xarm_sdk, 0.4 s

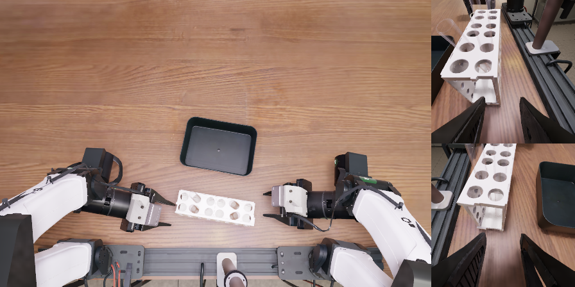R 125 -129 70, 5 83 -56, 100 -3 4, 43. L 103 100 62, -15 -86 -48, -99 17 -1, 42. Camera 60 -4 785, 28 -1 -96, 1 -100 1
right.set_servo_cartesian([124.7, -129.2, 70.1, 176.1, -55.9, 91.4])
right.set_gripper_position(379)
left.set_servo_cartesian([103.1, 100.2, 62.4, -179.1, -61.1, -100.7])
left.set_gripper_position(371)

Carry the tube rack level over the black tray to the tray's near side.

right.set_servo_cartesian([117.9, -130.4, 69.6, 180.1, -55.1, 88.3])
right.set_gripper_position(383)
left.set_servo_cartesian([104.4, 101.1, 64.8, -181.4, -61.1, -98.0])
left.set_gripper_position(382)
